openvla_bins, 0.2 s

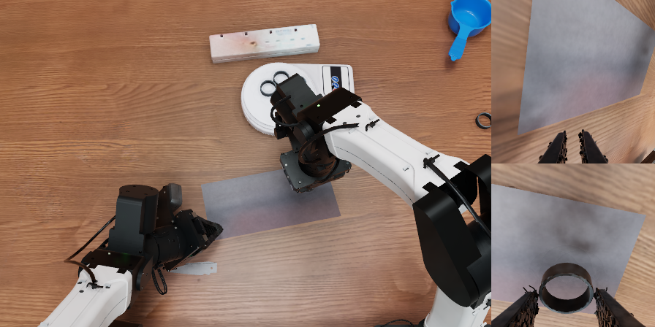R 114 31 891, -1 38 92, 92 -35 16, 31. L -56 120 868, 67 -8 74, 60 -53 -60, 6. Camera 901, -1 -33 -94

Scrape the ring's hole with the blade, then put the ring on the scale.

124 127 124 125 115 144 0 123 133 123 143 110 165 32
